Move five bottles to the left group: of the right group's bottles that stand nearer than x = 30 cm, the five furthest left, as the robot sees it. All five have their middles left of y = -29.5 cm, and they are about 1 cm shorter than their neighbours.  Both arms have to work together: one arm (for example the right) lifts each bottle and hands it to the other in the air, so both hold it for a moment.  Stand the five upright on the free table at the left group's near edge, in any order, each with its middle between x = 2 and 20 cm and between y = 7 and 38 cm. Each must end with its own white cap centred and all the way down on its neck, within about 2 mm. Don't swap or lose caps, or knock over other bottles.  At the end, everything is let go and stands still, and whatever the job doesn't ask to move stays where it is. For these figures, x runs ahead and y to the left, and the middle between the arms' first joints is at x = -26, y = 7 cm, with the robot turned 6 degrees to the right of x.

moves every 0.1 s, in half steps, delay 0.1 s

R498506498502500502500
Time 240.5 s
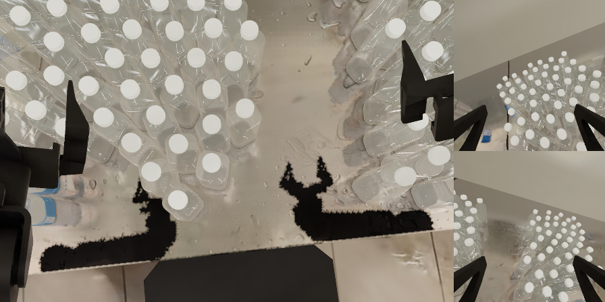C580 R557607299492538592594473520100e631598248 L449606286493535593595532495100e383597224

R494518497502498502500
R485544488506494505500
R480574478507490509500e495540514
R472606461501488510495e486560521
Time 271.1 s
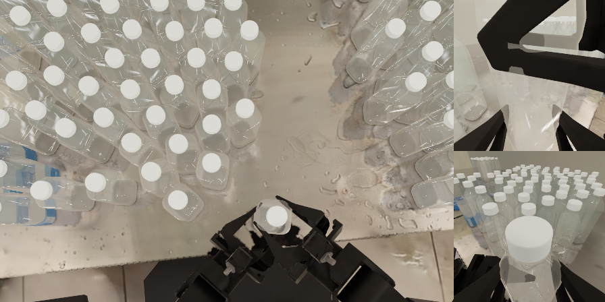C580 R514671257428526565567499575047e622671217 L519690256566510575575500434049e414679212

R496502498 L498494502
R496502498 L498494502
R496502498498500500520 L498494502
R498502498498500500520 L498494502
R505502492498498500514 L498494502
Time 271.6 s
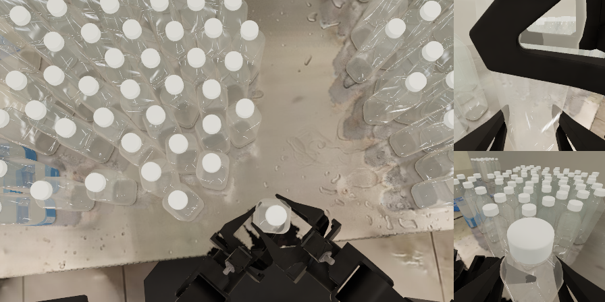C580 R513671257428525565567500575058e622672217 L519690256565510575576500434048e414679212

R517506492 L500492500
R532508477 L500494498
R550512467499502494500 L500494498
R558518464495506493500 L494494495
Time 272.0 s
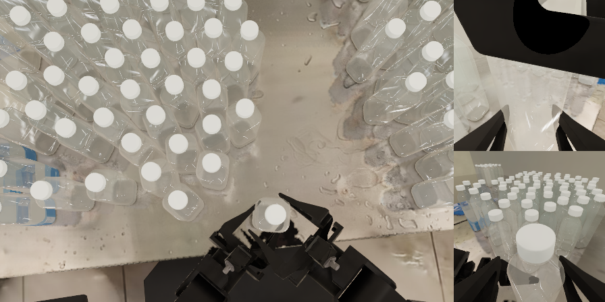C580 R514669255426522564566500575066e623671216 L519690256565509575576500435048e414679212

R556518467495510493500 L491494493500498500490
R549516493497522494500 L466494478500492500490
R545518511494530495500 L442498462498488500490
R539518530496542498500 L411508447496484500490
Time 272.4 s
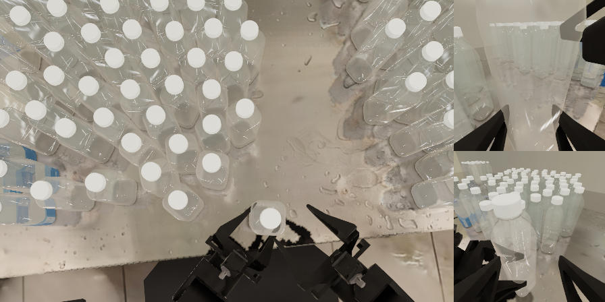C580 R524670252435524572574499567066e627669208 L515689255562507578578501438048e412679209

R538516542496552500500 L395508443496480500490
R535524548494554501500 L385508446496478502490
R545528553496556498500 L382506454498476502490
R547530555494556497500 L377510463496474502490
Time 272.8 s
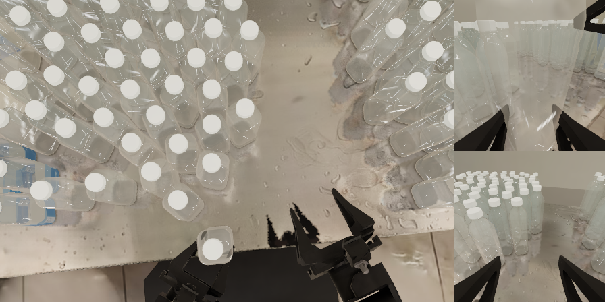C580 R532669262465523591593500536066e616680203 L494690245549507587587500451048e400674194

R547532553494556497500 L376514469496474502490
R549530555494558497494 L371514479498474502490
R551532555494558497494 L373516483498476502490
R550528559496558498500 L370514489500476504490
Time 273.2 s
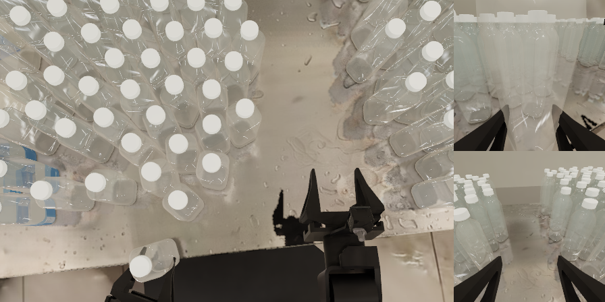C580 R541671273503523597600501497061e599691200 L469693240531508595595498469048e389662181

R552528562494558495500 L370516491499474506490
R554520566496558498500e411522527 L370520493497474508490
R554520566496558498500e412514537 L372520497497476508490
R552520564496554496500 L380516510499480510490
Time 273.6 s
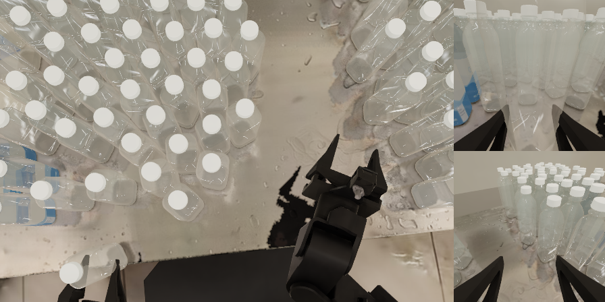C580 R551673283541524588590502457059e579697202 L445696238513508599599496488048e381650175

R550524559494552499500 L391514523499482510490
R545522551494546497500 L424512536499486508490
R540520544494540497500 L447508545501492508490
R531520531494528499500 L470512539
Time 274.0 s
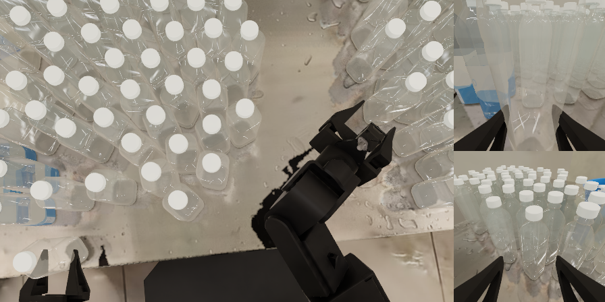C580 R560674294568524569571502430059e564698210 L429698242502510600600498499048e377642173

R524520525494520499500 L479514532502498504490
R517514512496512498500 L486520517
R509512507496508498500 L493520509
R508508501 L495514506
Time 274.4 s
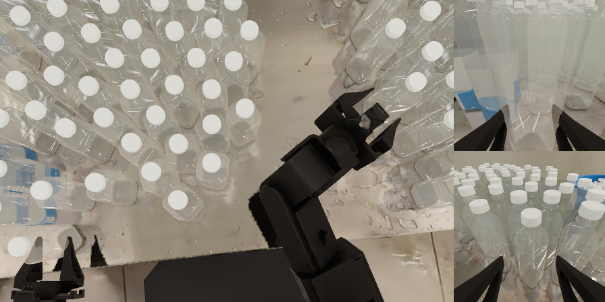C580 R563676298575525561563501422059e558697214 L426700246501509600600499499048e377643175

R506506503 L496510504
R506504503 L496504504
R506504501 L496504504
R506504501 L498504504
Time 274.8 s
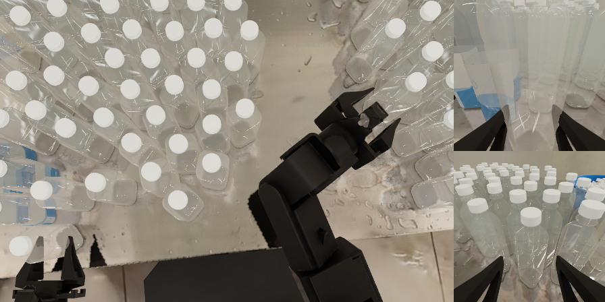C580 R563676298576525560562500421059e558697214 L425701247500510600600499500048e378643175

R504504500 L496504504
L498504502
L500504500
hold
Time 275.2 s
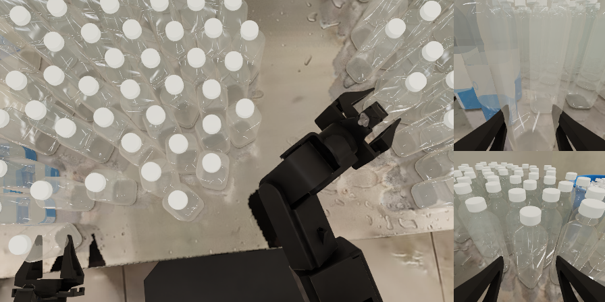C580 R563677298577525559561500421059e558697214 L425702247500509600600500500048e378644175

hold
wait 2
R508500503 L500500500500500500519
R511502507 L500500498500500500519
R526510519 L499502492500500500513
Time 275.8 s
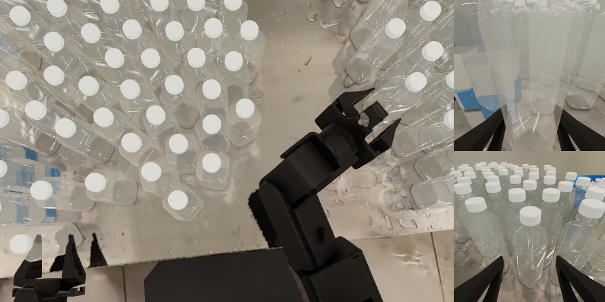C580 R563677298577525559561500421059e558696215 L425701247500508600600500500059e378644175

R543520529 L500506482
R553522534 L498506462
R549526535 L498508443
R531524529 L507508434494502501500
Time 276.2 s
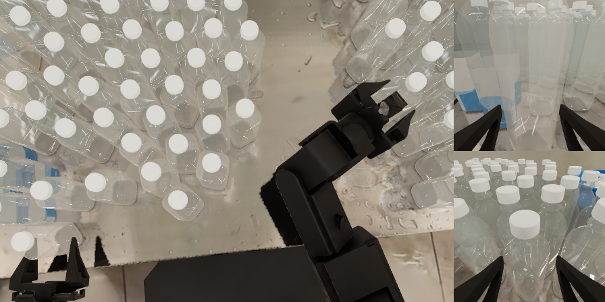C580 R572681303577527558560502420059e566695219 L426700245500505600600499500066e378644174

R520520522498496496500 L510502437494502501500
R507514513 L534498447492508501500
R501506506e491504491 L553494457494514499500
R498504502500498498478e482508484 L574488469496516498500
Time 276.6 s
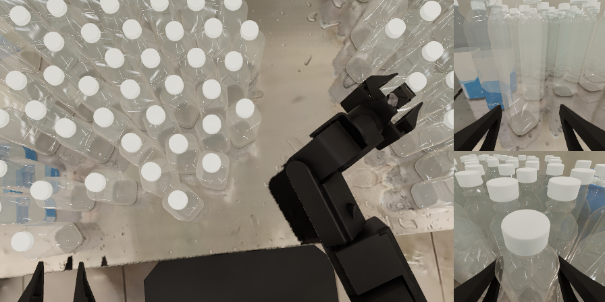C580 R576684307577524559561500421059e572693223 L430700235504505600600501496066e378644171

R497512494497500506478 L589490473494518497500
R488510495498498504489 L607488479493520491500
R491508493498498504491 L608482489497520494500
R485496488498498504491 L603482496499522494500
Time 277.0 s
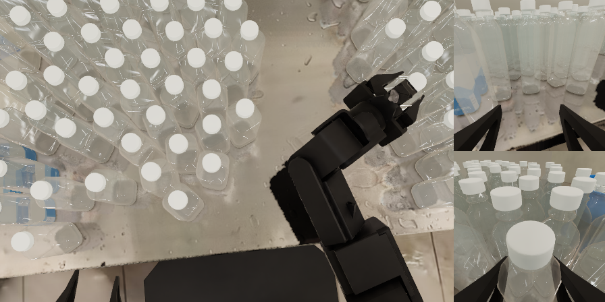C580 R577683308578523559560500420048e570694222 L448697231518507598598503482066e381650172

R480484484498498504491e466510478 L605486499497522494500
R465468470502494504490e461514468 L600484504496522496500
R458450461506492505490 L602484508497522494500
R447442450508476503490 L601482512496524496500
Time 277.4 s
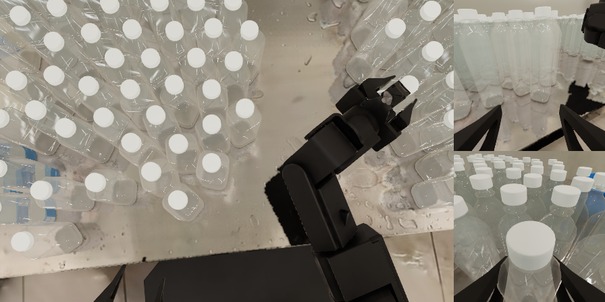C580 R572681305576527560563497422048e566695218 L468694233534508594594503466066e387660178

R435444443506462503490 L601484514496524496500
R427456432506446501490e570508443 L598482520498524496505
R431462431508436501490e605500452 L598484522498524496505
R441466430511432495490 L590486525500524496505
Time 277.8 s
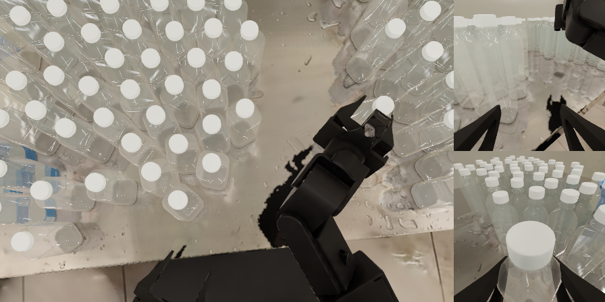C580 R558675295554530579582499443048e570697209 L488691237549509586587501450069e394669188

R435472425510432501490 L584492527500522498500
R425480424506430501490 L566500527500518500500
R429478424506430499490 L554504522500516500500e531512553
R431480425504430500490 L533512513496510504500e520506540
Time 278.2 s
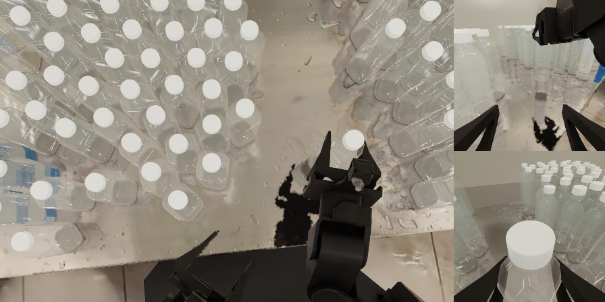C580 R544673283512527595599500488048e592693204 L504687243562506578578500438072e401674198

R432482423504432500490 L523512508498506504500
R432482421504432500490 L514514499
R432486419502432502490e587436533 L506516497
R439484423502436502490e576436542 L502514496
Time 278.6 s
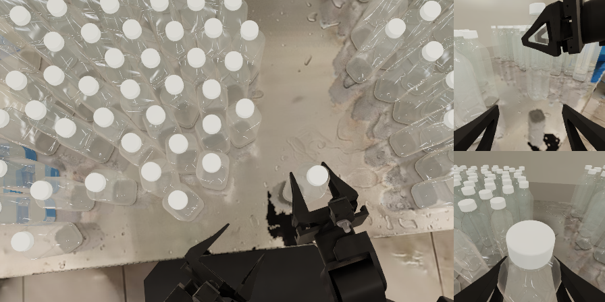C580 R527674268461528588591501541048e612683207 L508687245565506576576501435072e404675204

R438476433506436501490 L500514496
R453468451508450503490 L500514496
R466474460506462503490 L500514496
R479480472504476504490 L500510496
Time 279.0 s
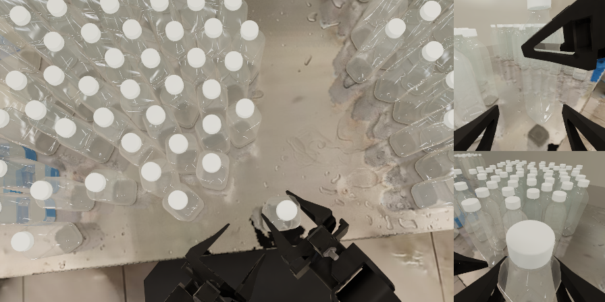C580 R516674258434528570573500569048e621674212 L508688245565507576576501435072e404675204

R490480483504488502490 L500506496
R495482489502494502490 L500504498
R497482490502494502490
R497480492502494504490
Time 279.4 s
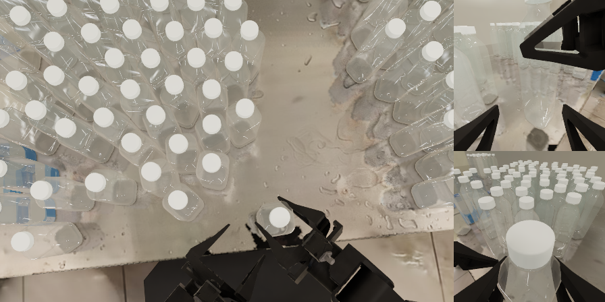C580 R515674256430528565568499573048e622672214 L508688245565508576576501435072e404675204

R499480492502496504490
R501480492
R499480492504496502490
R499486494
